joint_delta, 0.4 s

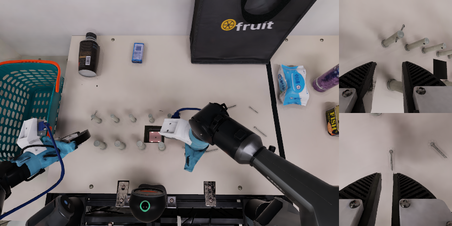R joints 41 91 -59 5 64 -31, 186 -89 65, -8 4 -100, 94 -32 -9, 15. L joints 38 61 -17 -58 53 65, 220 256 75, 58 -40 -71, 4 -86 51, 32. Camera 107 -24 691, 29 1 -96, 1 -100 -1

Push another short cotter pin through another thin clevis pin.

R493512524500473471501 L500500500500500500501
